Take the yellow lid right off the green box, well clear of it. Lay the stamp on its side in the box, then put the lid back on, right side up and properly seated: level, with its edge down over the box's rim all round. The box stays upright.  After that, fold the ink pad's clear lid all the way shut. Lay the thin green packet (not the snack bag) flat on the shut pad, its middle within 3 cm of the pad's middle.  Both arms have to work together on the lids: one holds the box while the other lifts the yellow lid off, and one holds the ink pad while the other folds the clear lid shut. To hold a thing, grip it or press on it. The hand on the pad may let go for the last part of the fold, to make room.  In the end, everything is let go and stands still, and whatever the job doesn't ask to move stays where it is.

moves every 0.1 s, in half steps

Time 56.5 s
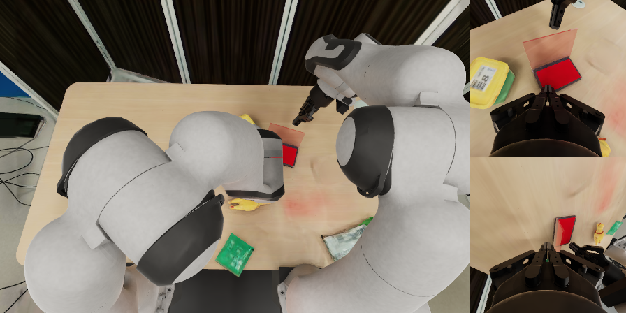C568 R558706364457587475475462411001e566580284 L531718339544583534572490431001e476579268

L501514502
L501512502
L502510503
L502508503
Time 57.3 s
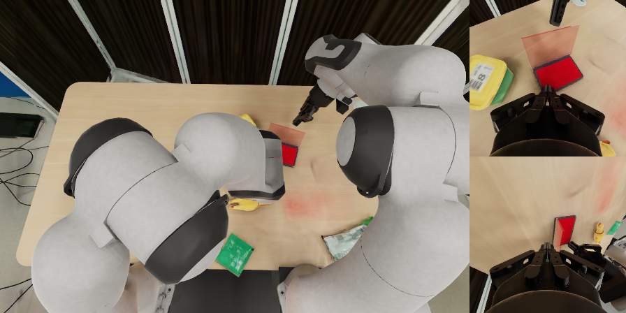C568 R558706364457587475475462411001e566580284 L531720339544583534572490431001e477581268

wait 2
L500502500
L500504500
L500508500
L500510500
L500514500
L500500500
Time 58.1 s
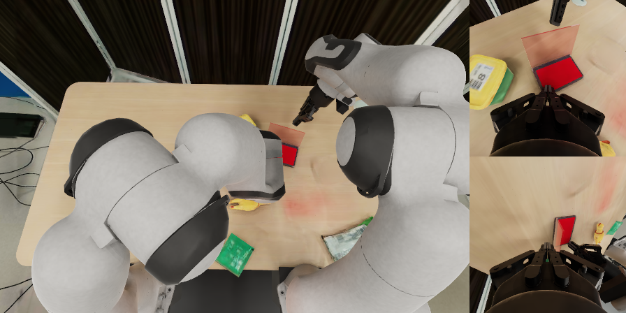C568 R558706364457587475475462411001e566580284 L531720339544583534572491431001e477581268

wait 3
L500502500
L500504500
L500504500
L500504500
L500504500
L500504500
L500504500
L500504500
L500504500
L500504500
R496498481500502500499 L500504500
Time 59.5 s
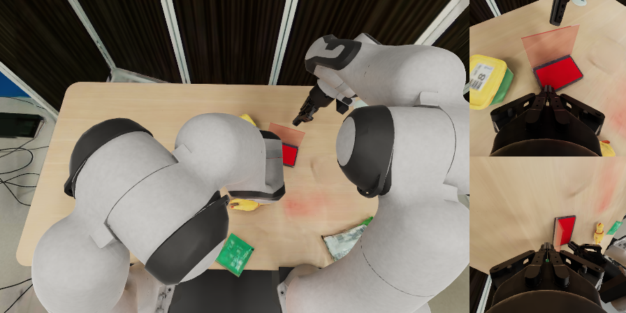C568 R558706364457587475475462411001e566580284 L531720339544583534572491431001e477581268

R493498463500504500499 L500504500
R489500451 L500504500
R487500455 L500504500
R486502456 L500504500
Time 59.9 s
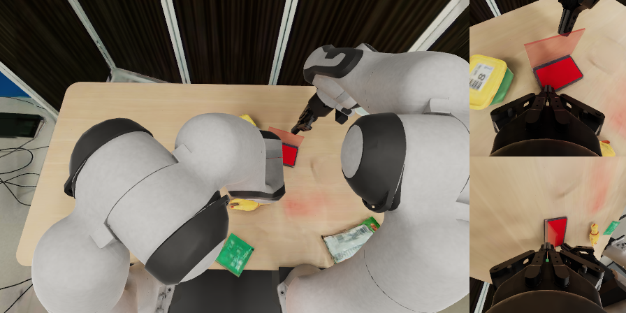C568 R556706354457587476473462411001e565575278 L531720339544583534572491431001e477581268

R485500454 L500504500
R486502456 L500504500
R486506461 L500504500
R488514467 L500504500
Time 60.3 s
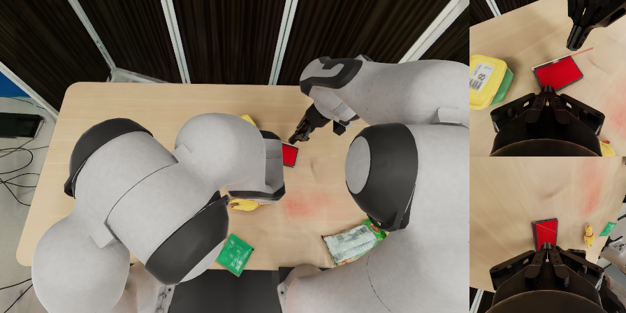C568 R553707346457587476473462411001e564572273 L531720339544583534572491431001e477581268

R488518467 L500504500
R489524468
R489528471 L500502500
R493524480 L485496489
